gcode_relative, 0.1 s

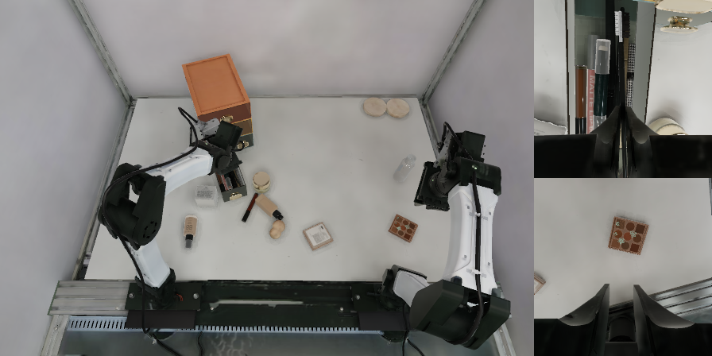R 202 -374 196, 40 -14 -91, -33 -94 0, 23. L 391 148 77, 61 8 -79, 39 -90 21, 4. Camera -171 12 940, 51 2 -86, 1 -100 -1

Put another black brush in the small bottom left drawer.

T1 G91 G1 X0.0 Y0.0 Z0.0 A0.0 B0.0 C0.0 S23.1
T2 G91 G1 X-2.1 Y0.6 Z-7.8 A0.1 B0.2 C-0.1 S0.0
